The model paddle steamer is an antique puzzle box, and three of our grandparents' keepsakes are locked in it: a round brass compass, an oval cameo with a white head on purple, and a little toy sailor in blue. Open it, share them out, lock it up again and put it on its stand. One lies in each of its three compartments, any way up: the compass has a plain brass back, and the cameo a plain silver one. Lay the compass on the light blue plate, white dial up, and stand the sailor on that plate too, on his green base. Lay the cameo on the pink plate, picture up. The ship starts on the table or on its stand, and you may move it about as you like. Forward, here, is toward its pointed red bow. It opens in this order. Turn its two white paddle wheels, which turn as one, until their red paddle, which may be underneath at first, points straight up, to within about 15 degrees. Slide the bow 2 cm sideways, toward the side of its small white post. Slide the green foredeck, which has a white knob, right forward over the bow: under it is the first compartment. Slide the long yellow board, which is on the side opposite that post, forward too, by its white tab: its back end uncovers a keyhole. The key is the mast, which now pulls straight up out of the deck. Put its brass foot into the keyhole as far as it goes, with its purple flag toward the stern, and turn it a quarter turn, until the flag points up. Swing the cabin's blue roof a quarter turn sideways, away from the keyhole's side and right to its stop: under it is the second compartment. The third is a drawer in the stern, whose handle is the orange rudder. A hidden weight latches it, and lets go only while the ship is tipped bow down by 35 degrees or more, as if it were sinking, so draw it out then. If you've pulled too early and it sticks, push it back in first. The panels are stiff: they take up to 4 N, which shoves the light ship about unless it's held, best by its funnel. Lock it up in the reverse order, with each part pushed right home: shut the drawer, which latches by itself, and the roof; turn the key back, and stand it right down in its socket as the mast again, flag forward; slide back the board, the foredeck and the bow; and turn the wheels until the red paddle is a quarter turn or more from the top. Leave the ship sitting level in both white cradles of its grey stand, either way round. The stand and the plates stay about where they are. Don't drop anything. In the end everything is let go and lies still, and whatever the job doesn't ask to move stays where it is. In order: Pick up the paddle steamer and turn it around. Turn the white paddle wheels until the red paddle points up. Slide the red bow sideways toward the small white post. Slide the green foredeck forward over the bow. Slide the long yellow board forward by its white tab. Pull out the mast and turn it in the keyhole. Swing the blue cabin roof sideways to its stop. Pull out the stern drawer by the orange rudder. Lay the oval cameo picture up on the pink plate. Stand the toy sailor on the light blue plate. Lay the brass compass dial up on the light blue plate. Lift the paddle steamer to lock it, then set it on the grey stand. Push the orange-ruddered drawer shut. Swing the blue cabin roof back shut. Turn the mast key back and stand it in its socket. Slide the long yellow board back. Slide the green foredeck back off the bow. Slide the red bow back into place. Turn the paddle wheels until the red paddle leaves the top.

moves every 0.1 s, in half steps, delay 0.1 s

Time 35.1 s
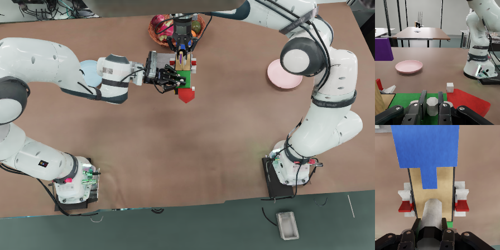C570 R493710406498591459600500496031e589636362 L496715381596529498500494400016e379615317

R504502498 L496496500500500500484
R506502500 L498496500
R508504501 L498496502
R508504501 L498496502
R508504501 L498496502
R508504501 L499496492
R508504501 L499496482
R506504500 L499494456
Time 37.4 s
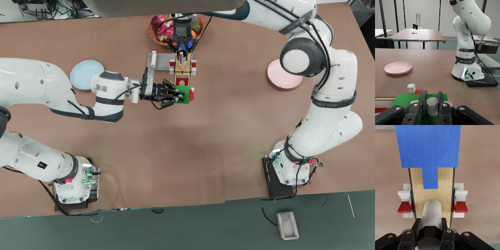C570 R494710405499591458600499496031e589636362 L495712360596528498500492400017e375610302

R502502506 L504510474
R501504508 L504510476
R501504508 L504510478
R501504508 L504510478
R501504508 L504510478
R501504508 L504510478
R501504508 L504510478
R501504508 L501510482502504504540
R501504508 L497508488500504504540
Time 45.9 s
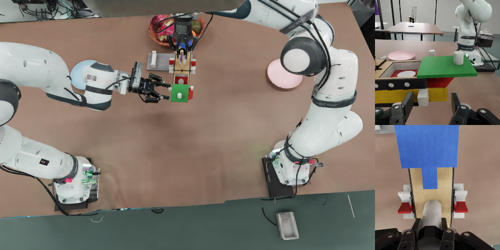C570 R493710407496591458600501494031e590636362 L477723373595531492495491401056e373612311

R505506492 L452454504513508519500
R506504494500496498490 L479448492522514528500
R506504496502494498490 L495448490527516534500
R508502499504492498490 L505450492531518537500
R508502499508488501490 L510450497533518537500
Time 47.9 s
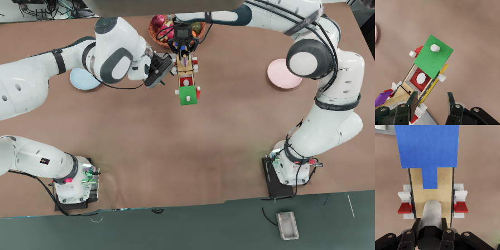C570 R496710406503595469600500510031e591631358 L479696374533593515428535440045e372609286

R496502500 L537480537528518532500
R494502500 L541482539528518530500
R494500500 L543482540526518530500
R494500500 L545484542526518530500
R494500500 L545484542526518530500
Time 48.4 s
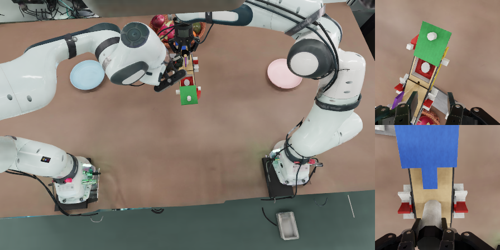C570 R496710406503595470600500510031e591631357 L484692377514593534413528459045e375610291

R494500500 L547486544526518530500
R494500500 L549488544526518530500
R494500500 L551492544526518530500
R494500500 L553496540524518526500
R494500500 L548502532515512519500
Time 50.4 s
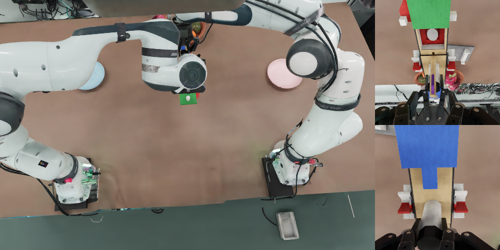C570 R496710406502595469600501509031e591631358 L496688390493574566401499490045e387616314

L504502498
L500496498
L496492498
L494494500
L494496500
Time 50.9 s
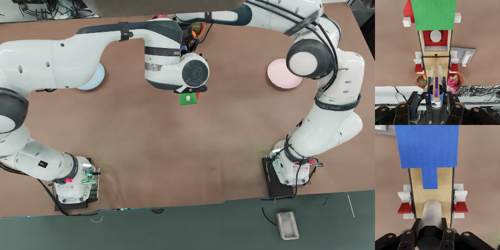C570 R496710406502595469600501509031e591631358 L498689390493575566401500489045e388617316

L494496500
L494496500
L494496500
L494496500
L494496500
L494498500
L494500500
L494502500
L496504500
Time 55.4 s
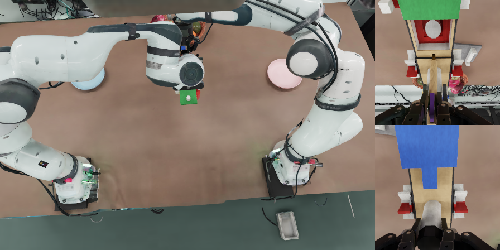C570 R496710406503595469600500509031e591631358 L496700401494573568401501490013e389620322

L496432500
L496428498
L494434494
L493456491
L489478489494502502490
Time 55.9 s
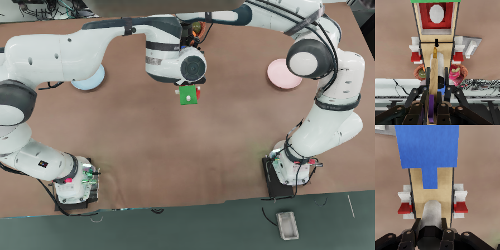C570 R496710406503595469600500509031e591631358 L497690402494571571401502489013e389619320

L487496487492502501490
L487502487492500503490
L487502489492502503490
L487502489492502503490
L489498491494502502490
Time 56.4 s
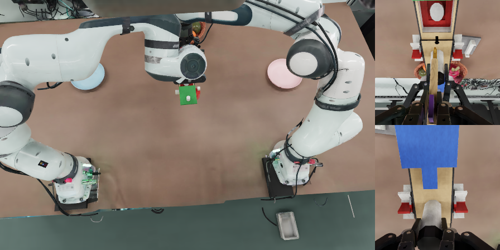C570 R496710406502595469600500509031e591631358 L497690401493572569401501490013e389619319

L490496495
L494496498
L496500498
L498506498
L500508498
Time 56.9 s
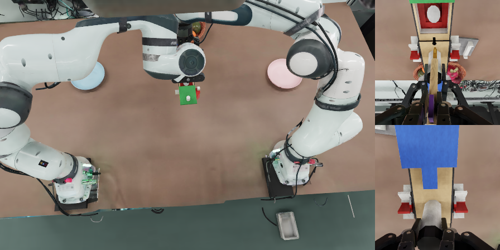C570 R496710406502595469600501509031e591631358 L496688401493573568401500490013e388618319

L502506498
hold
hold
hold
hold
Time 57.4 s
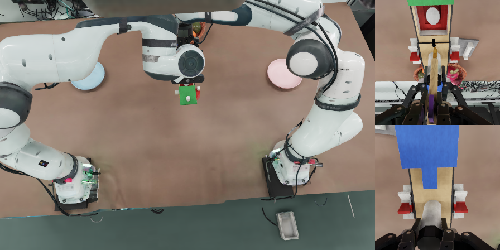C570 R496710406502595469600501509031e591631358 L496689400494573568400500490013e387617318

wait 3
L473502488498494498490
L446504476496490494490
L440502473496490494490
L422504472493482489490
L412506471489472483490
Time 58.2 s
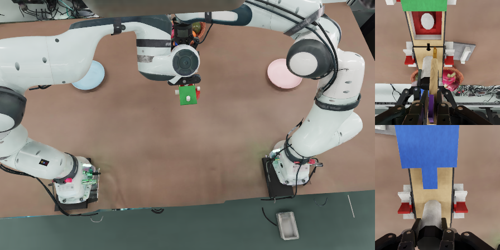C570 R496710406502595469600501509031e591631358 L489690398493576565401503487013e384615313

L416512475482466478490
L423514482480464476490
L433514491478464476490
L440516495476464476490
L444518496472464476490
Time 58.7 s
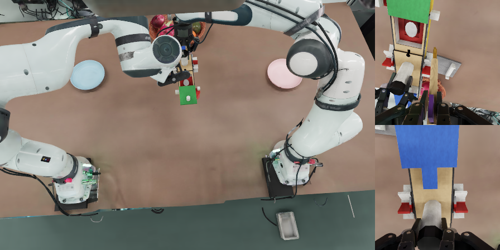C570 R496710406502595469600501509031e591631358 L476694394492586551407512465013e379611304

L448518498470466476490
L452518498470468478490
L454516500468472479490
L456516501466476479490
L458518501464478479490
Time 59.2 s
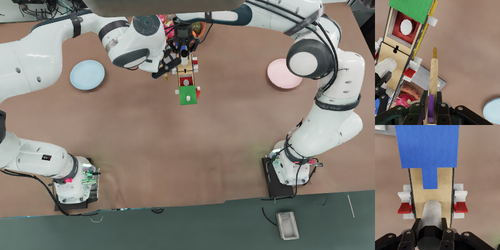C570 R496710406502595469600501509031e591631358 L466698394497595530420516441013e376610301

L458518501463478481490
L460520499461478483490
L462520497459480485490
L466520495455480484490
L472522500453482484490
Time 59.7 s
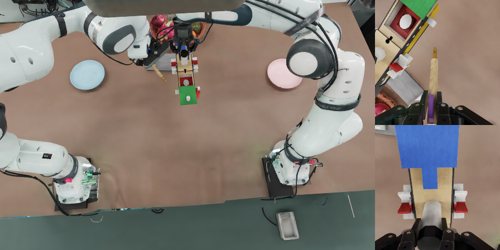C570 R496710406502595469600501509031e591631358 L458702394506599508434510425013e374610303

L478522502451482484490
L485524507449484484490
L491526511447484484490
L495526516445484484490
L499526518443484483490
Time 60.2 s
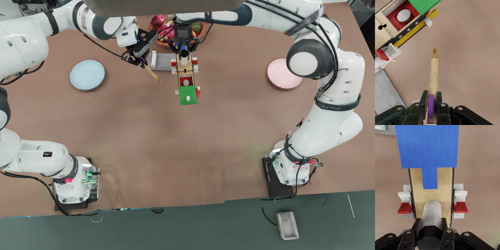C570 R496710406502595469600501509031e591631358 L450706395516597483448494415013e372612311

L500526520443484483490
L502524520441484483490
L502524520441482485490
L504524522441482487490
L506524525441480489490
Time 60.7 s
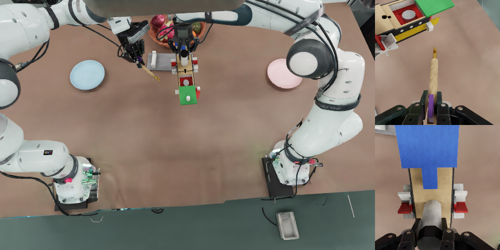C570 R496710406502595469600501509031e591631358 L446710398528586457457471414013e370618327

L508524527439478491490
L508524527438478493490
L508526529438478493490
L508526531438478495490
L509526533438478497490
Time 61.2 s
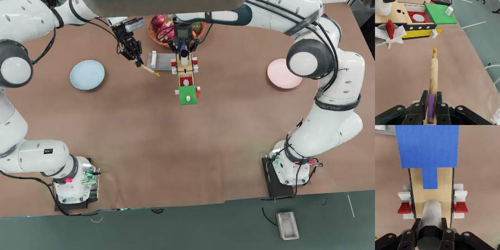C570 R496710406502595469600501509031e591631358 L444714402540566437468446422013e367629344

L509526533438478497490
L511526535438478499490
L511528535440476499490
L509528535440476501490
L509528535440476501490
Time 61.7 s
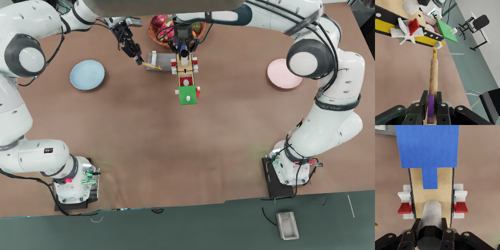C570 R496710406502595469600501509031e591631358 L445718407553543427480422440013e364643358

L509528535442478503490
L509530535442478503490
L511530535441478505490
L511530533441476505490
L511532533443476508490
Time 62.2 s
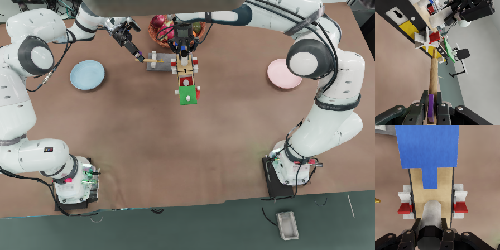C570 R496710406502595469600501509031e591631358 L446722414567520428492406466013e360656365

L515532533443476508490
L521532534445476510490
L532530529455480508490
L540528523465486507490
L543524515475492506490
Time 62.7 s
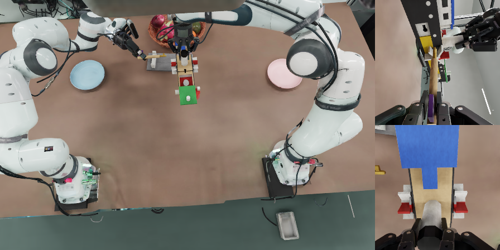C570 R496710406502595469600501509031e591631358 L448726421578504437499400493013e358664368

L541520509480496504490
L540520507484498505490
L538520505486498503490
L538520505486498503490
L536520505486498503490
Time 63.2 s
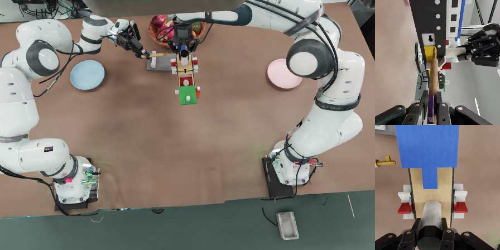C570 R496710406502595469600501509031e591631358 L452726423580502440502400499013e359665369

L534522505486498501490
L528520502488500501490
L524520498490502499490
L520518498490502499490
L520516498492502499490
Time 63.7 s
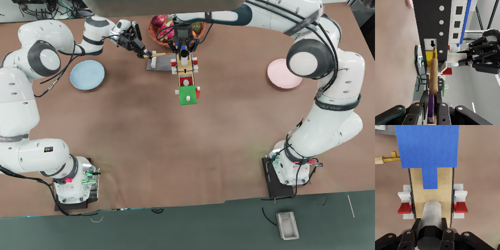C570 R496710406502595469600501509031e591631358 L454727424581501442503400503013e360666369

L518516497492502499490
L518516497492504499490
L518516497494504500490
L512512499
L506504500
hold
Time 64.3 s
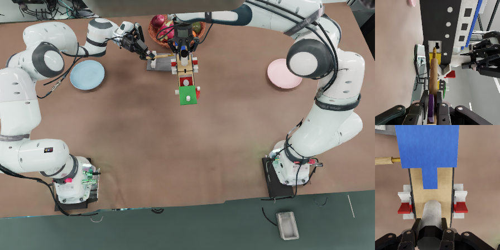C570 R496710406502595469600501509031e591631358 L457730423581500441503400506013e361669370

L492492499
L492492497
L492494495
L494498496
L494500496
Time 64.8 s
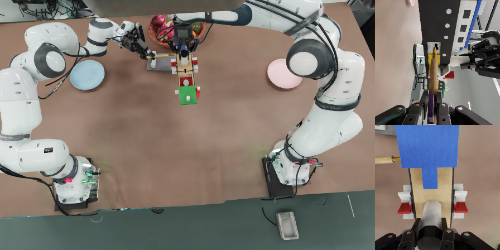C570 R496710406502595469600501509031e591631358 L457729424580499441503400506013e362671371

L494500496
L496500494
L496500494
L498502494
L498502494
L504498494500504500490
L508496495500508500490
L508496497500508500490
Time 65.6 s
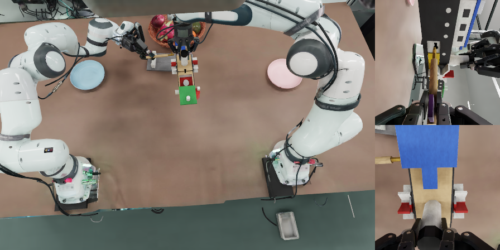C570 R496710406502595469600501509031e591631358 L456728423580498440502400507013e362671371

L510500501502506500490
L510504505
L508508507
L506508506
L506508506
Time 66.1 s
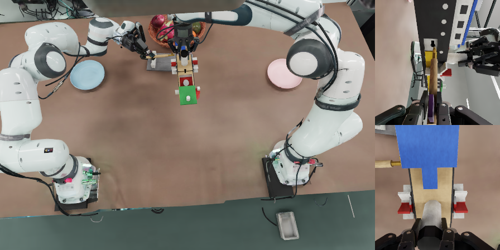C570 R496710406502595469600501509031e591631358 L457727423579498439502400506013e362671371

L506510506
L504510504
L504508504
L502504502
hold
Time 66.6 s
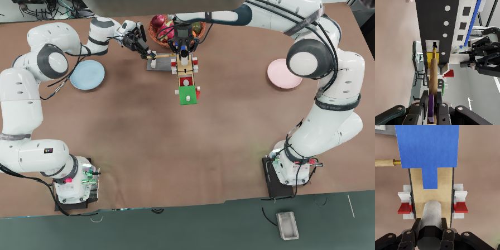C570 R496710406502595469600501509031e591631358 L458729423578499438502400505013e363673371

hold
L498496500
L498496498
L498496498
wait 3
L500496498
L500496498
hold
L502498498
L504498498
L510498499
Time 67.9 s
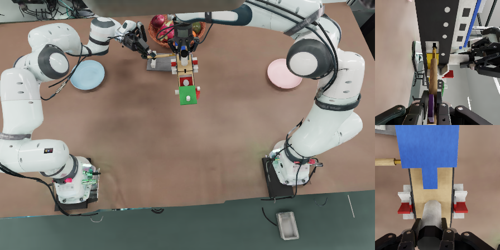C570 R496710406502595469600501509031e591631358 L458728424578498438502400506013e363673371

L516500499
L520502502
L524504502
L528506504
L526508506
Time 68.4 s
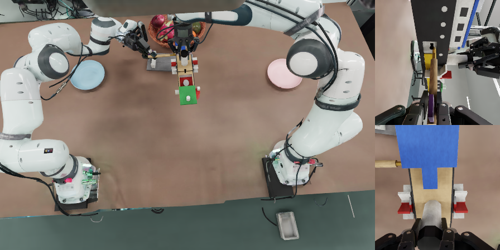C570 R496710406502595469600501509031e591631358 L459727423578497437502400506013e364673371

L530508506
L532508507
L532510507
R496500498 L529510508
R496500500 L529508508
R494500500 L529508508
R494500500 L529508508
R494500500 L529508508
R494500500 L527508508
R494500500 L525508508
